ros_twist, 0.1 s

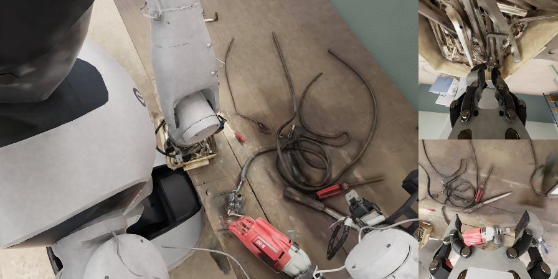R 460 -348 220, 55 14 -82, 26 -97 1, 120. L 156 -4 52, -21 6 -97, 10 -99 -8, 10. Camera 145 -233 775, 14 30 -94, 91 -42 0

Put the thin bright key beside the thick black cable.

right_twist: {linear: {x: 0.000, y: 0.000, z: 0.000}, angular: {x: 0.00, y: 0.00, z: 0.00}}
right_gripper: {position: 0.120}
left_twist: {linear: {x: -0.003, y: -0.005, z: -0.019}, angular: {x: 0.00, y: 0.00, z: 0.00}}
left_gripper: {position: 0.009}
